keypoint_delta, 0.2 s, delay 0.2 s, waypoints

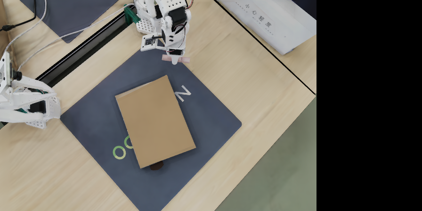R 76 542 238, 9 98 -15, 11 14 98, 16. Camera 616, 5 98 19, 100 -5 0

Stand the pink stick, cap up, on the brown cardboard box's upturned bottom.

R493481496510495496502494465
